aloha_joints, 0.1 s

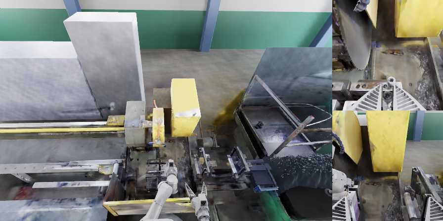R joints -128 3 9 -163 6 -17 6, 334 -260 534, 92 0 -38, 0 -100 -1, 119. L joints 49 -19 36 -101 -18 54 52, 560 -96 409, 76 -1 -65, -2 -100 0, 15. Camera -42 -15 1678, 70 -4 -71, -4 -100 2
[0.854, -0.327, 0.625, -1.763, -0.306, 0.937, 0.909, 0.12, -2.239, 0.049, 0.154, -2.841, 0.110, -0.293, 0.099, 0.99]

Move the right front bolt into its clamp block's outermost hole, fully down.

[0.849, -0.335, 0.633, -1.738, -0.300, 0.916, 0.910, 0.08, -2.239, 0.049, 0.154, -2.841, 0.110, -0.293, 0.099, 0.99]
